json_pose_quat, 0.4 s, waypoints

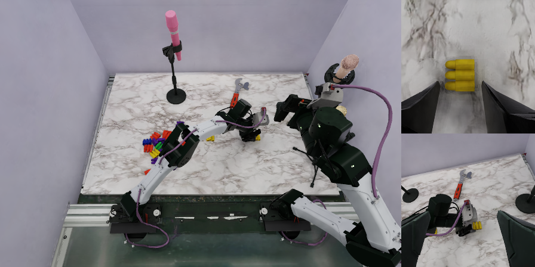R 242 -251 403, 99 -4 -15, -7 -98 -18, 87. L 357 -222 28, 2 -81 -58, -100 -2 0, 51. Camera -174 46 947, 51 -1 -86, -1 -100 0
{"right": {"position": [0.242, -0.251, 0.403], "rotation": [0.046, -0.754, 0.086, -0.649], "gripper": 0.087}, "left": {"position": [0.357, -0.222, 0.028], "rotation": [0.319, 0.635, -0.621, 0.330], "gripper": 0.051}}

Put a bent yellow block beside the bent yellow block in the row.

{"right": {"rotation": [0.046, -0.754, 0.086, -0.650]}, "left": {"position": [0.358, -0.208, 0.059], "rotation": [0.319, 0.637, -0.620, 0.328], "gripper": 0.053}}
